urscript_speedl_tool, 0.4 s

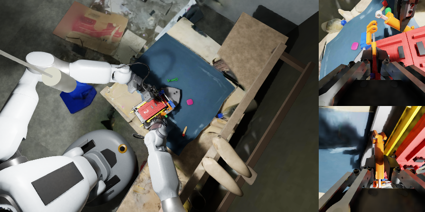R 17 1029 80, 11 87 48, -80 -21 56, 18. L 20 996 164, 72 55 -42, -69 52 -50, 9. Camera 1087, 0 99 13, 100 0 0

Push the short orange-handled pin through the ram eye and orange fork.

speedl(in_tool([-0.007, -0.005, 0.009, -0.07, 0.26, 0.10]), a=5) # right
rq_move(255) # right
speedl(in_tool([0.000, 0.000, 0.000, 0.00, 0.00, 0.00]), a=5) # left
rq_move(255) # left
